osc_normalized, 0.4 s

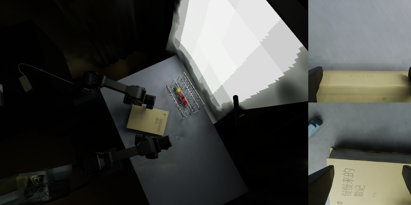R 314 -242 94, 16 25 -95, -85 53 0, 69. L 332 -1 29, 2 3 -100, 80 -61 0, 85. Camera 293 -323 1193, 11 24 -96, 91 -42 -1

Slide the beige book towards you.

[0.000, 0.000, 0.000, 0.000, 0.000, 0.000, -0.59, -0.102, -0.074, 0.013, -0.006, 0.003, 0.118, -1.00]
